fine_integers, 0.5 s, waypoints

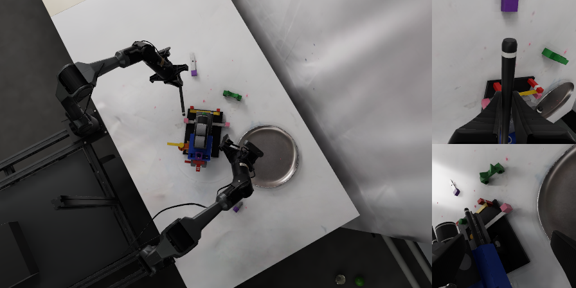R 474 -82 160, 28 65 -70, 38 -75 -55, 99. L 403 252 128, 30 -41 -86, 84 -31 44, 11. Camera 310 -223 1442, 8 14 -99, 88 -48 0
47354,-8150,15999,-23890,-3488,-5239,9885,40343,25204,12789,21838,14206,384,1114

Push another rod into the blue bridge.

47359,-8166,15999,-23887,-3497,-5226,9930,44013,16645,10668,23240,10864,70,0
